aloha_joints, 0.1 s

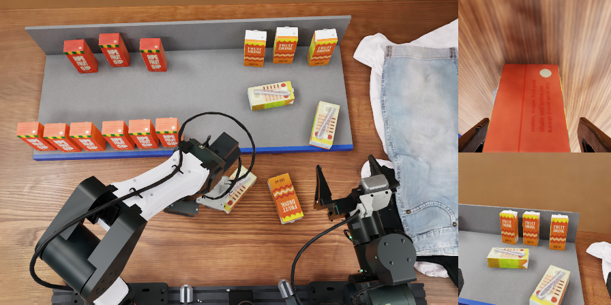R joints 9 -3 0 -4 -2 0, 237 -203 200, 98 19 -2, 19 -98 0, 93. L joints -39 104 57 -55 -19 56, 224 136 31, 5 38 -92, -99 12 0, 60. Camera 38 2 901, 31 1 -95, -1 -100 -2
[-0.686, 1.819, 0.992, -0.965, -0.338, 0.971, 0.64, 0.160, -0.057, 0.003, -0.064, -0.036, 0.000, 0.99]

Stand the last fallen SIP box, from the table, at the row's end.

[-0.664, 1.824, 0.982, -0.949, -0.338, 0.997, 0.57, 0.160, -0.057, 0.003, -0.064, -0.036, 0.000, 0.99]
